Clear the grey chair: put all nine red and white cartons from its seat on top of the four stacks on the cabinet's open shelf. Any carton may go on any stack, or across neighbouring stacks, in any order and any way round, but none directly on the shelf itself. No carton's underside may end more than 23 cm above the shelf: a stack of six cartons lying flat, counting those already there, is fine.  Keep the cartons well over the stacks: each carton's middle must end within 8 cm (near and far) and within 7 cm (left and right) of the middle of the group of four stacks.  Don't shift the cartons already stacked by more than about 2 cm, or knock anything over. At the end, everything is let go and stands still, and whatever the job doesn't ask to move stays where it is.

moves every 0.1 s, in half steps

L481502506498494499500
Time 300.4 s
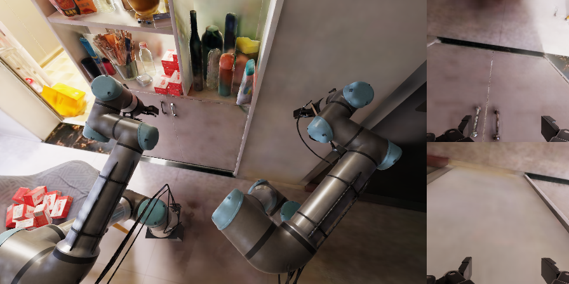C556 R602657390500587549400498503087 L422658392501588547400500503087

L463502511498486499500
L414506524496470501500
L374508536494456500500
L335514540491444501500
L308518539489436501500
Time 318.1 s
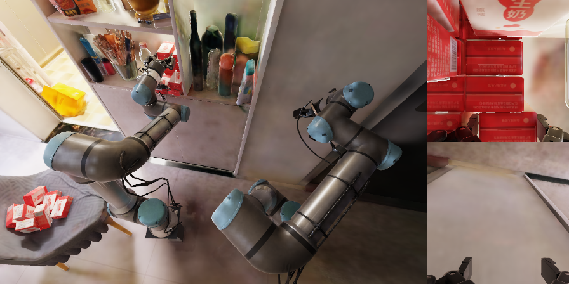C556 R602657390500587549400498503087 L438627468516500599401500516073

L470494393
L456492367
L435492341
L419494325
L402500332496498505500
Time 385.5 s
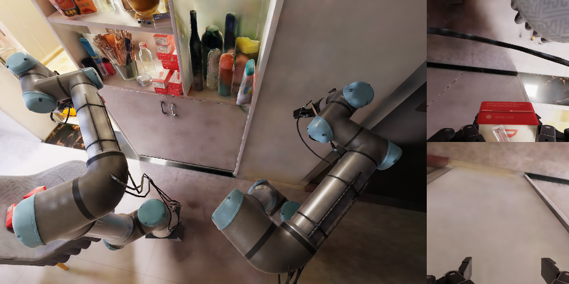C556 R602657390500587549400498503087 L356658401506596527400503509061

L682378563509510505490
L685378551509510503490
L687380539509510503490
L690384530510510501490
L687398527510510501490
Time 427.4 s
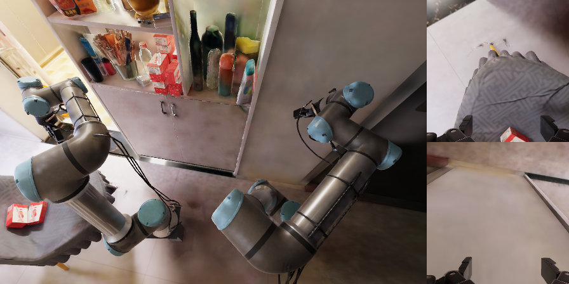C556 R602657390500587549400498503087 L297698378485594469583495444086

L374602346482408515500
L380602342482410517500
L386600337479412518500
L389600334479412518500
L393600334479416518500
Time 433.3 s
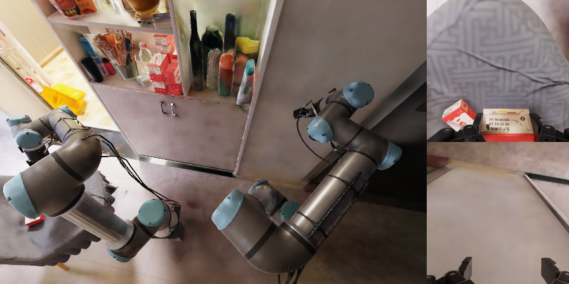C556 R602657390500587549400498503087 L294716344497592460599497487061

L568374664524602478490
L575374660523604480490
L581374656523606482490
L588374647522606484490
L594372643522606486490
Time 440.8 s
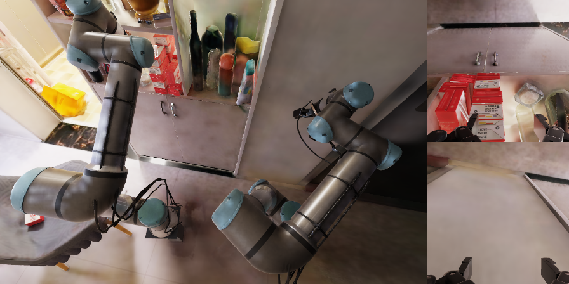C556 R602657390500587549400498503087 L419615426507588548402496521073

L318564509484542541509
L312582520480550546513
L307590522478554547513
L305596515476556547508
L303598508475558544500
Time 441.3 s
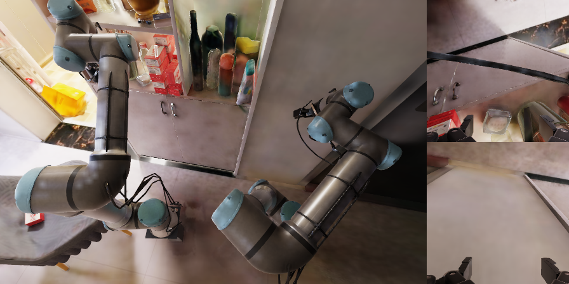C556 R602657390500587549400498503087 L391627428497592539414478546085

L305600498472558541500
L303600489470558539500
L305600479470560534500
L307600472466560531500
L309600459466560527500
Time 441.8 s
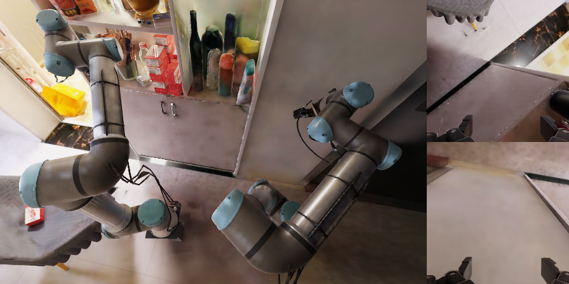C556 R602657390500587549400498503087 L362642426488596527438472573086

L312602452465560522500
L313602440465560518500
L316602432465558516500
L321602423465558511500
L324602416465558509500
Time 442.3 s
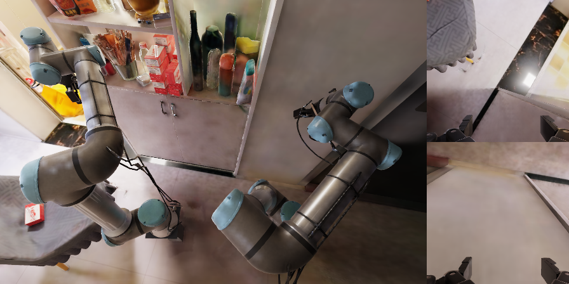C556 R602657390500587549400498503087 L337655419485598514464481591086

L329602407465560505500
L334602398465560503500
L339602389466560499500
L343602384467560497500
L349602376468558494500
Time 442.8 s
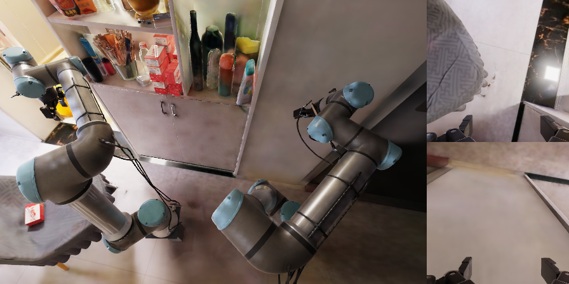C556 R602657390500587549400498503087 L312670404485599501494498600086

L355602372469558492500
L362602363470558488500
L368602359471558486500
L374602353472558482500
L380602346473558480500
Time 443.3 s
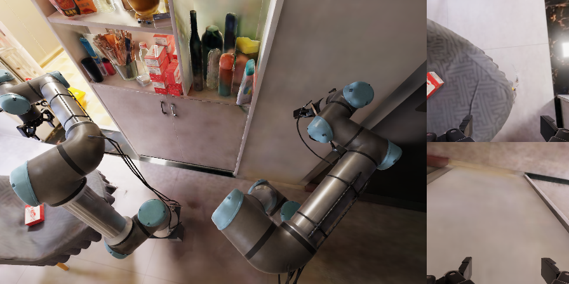C556 R602657390500587549400498503087 L289687382489599489528514595086

L387602340473556478500
L394602336475556475500
L402602332477556473500
L410602329480556472500
L417602325483556469500
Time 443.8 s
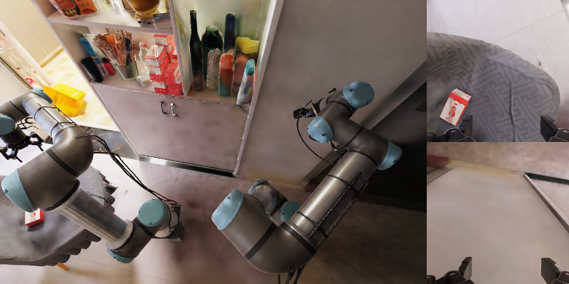C556 R602657390500587549400498503087 L273702358497597478556520580086

L423602320484556467500
L429604322485554468500
L430606323485552468500
L439618343488542473500
L442630363491534478500
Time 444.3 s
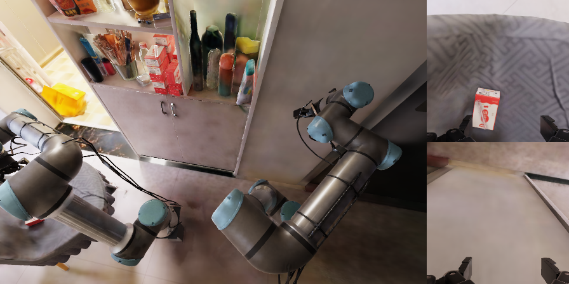C556 R602657390500587549400498503087 L262717332505595470579515560086

L454618398494522485500
L465606427497514491500
L479574457497506495500
L487548475
L494528487
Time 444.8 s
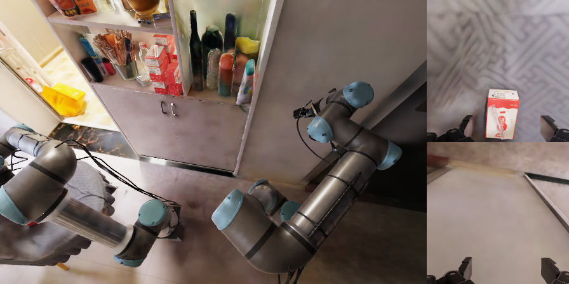C556 R602657390500587549400498503087 L258731321507594468583512554086

L496516492
L497508495
L499506497
hold
hold
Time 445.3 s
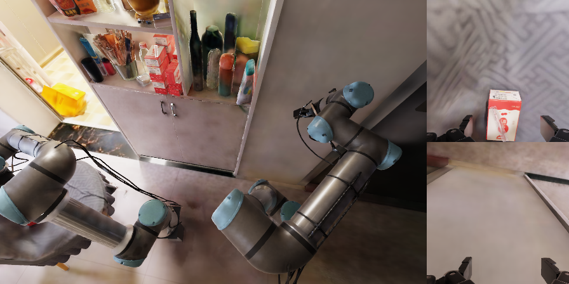C556 R602657390500587549400498503087 L257733321508594467583512554086

hold
hold
hold
L501512498497502497486
L502524494493504496486
L504558489482506490486
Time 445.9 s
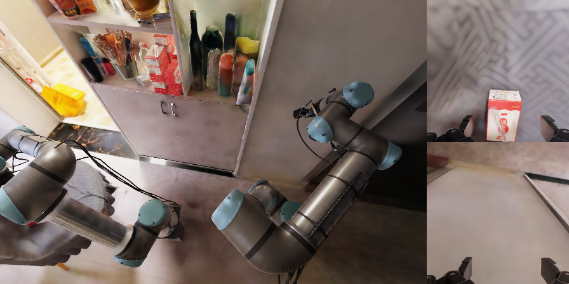C556 R602657390500587549400498503087 L257734320508594466584512553082

L503586484473508487490
L504594480472508489494
L505594478476506490500
L506580477484506492500
L508570475489504494500
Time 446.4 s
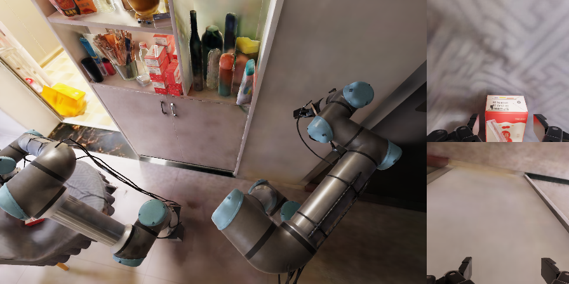C556 R602657390500587549400498503087 L258747317512588455586513549072

L508560475494502498500
L508554475
L507542479
L504532482
L504522489
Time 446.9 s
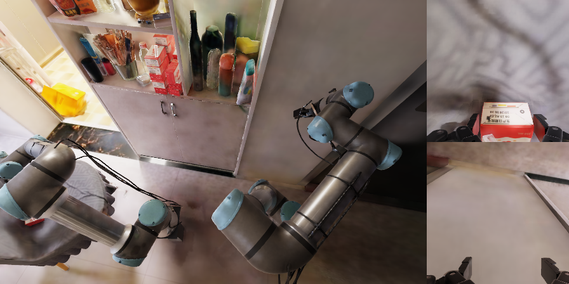C556 R602657390500587549400498503087 L259754314512588453587513548072

L503514492
L501508496500500500460
L501504498500500500460
L501502498500500500460
L500502500
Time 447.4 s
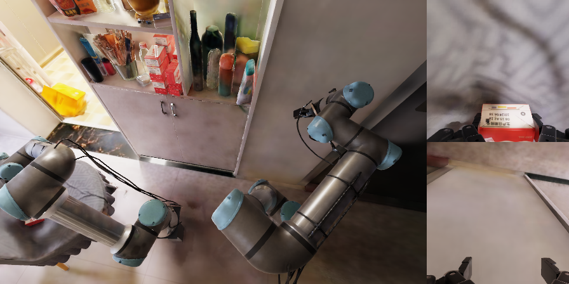C556 R602657390500587549400498503087 L259755313512588453587514548063

L500502500500500500460
L500502500500500500460
L500502500500500500460
L500502500500500500460
L500490500
L501480498
L501452498
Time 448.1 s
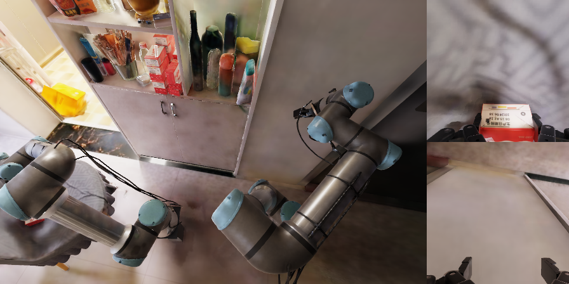C556 R602657390500587549400498503087 L259755313513587453587513548061

L500422500
L500386513501496503490
L504362525502492507490
L514354566507480517490
L525352603510468527490
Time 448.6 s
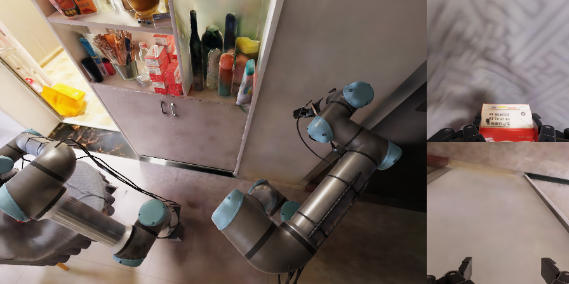C556 R602657390500587549400498503087 L260740316512588454584515551061

L533356635513458536490
L540362657516452541490
L547364668517448544490
L554366672520446542490
L561366670520444540490
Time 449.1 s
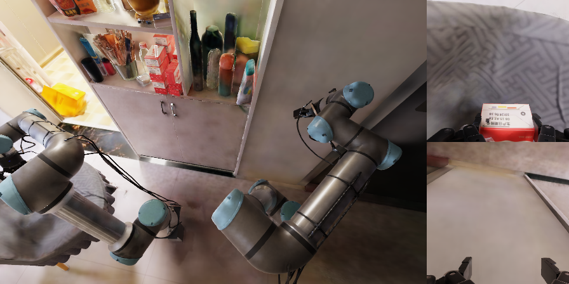C556 R602657390500587549400498503087 L266720338504593463565526572061

L568366668523442539490
L578366665526440536490
L585366663527440534490
L593364657530440531490
L599364653530440529490
